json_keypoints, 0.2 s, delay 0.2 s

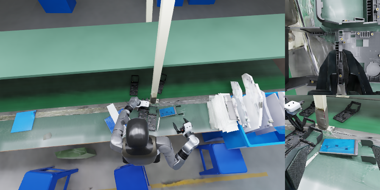R 165 -286 184, 89 34 -29, 35 -94 -3, 82. L 338 -43 32, -4 -47 -88, -98 21 -7, 6. Camera -107 -19 1131, 47 -1 -88, -3 -100 -1
{"right": {"points": [57.2, -327.3, 218.6, 146.8, -238.4, 185.8, 182.4, -334.2, 182.5]}, "left": {"points": [342.8, 13.2, 137.9, 325.7, -40.7, 31.3, 351.2, -46.1, 33.1]}}

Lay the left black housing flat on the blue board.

{"left": {"points": [344.0, 17.8, 172.0, 329.5, -36.2, 65.4, 349.0, -40.4, 66.7]}}
